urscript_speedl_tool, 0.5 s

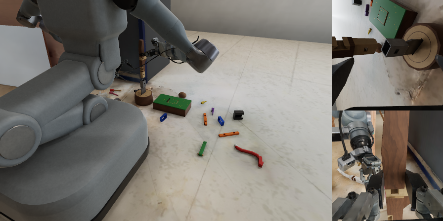R -153 398 1247, -83 27 50, 52 2 85, 26. L -243 542 1247, 82 55 -17, -57 81 -13, 101. Camera 755, 0 56 83, 100 0 0

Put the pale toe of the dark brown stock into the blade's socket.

speedl(in_tool([-0.026, 0.002, 0.013, 0.01, -0.01, -0.02]), a=5) # right
rq_move(255) # right
speedl(in_tool([0.000, 0.000, 0.001, 0.00, 0.00, 0.00]), a=5) # left
rq_move(0) # left
